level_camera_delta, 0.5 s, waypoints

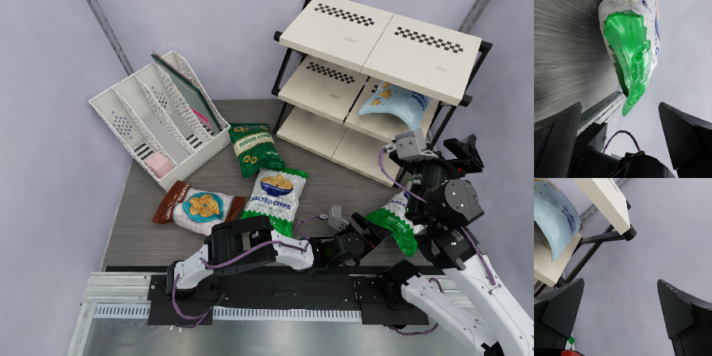R 376 508 366, 36 -15 92, 53 -78 -34, 86. L 308 829 255, 76 34 55, 28 -94 19, 86. Camera 914, -2 87 49, 100 2 0

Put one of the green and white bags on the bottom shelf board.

R500500499500500501501 L508493509500495496499
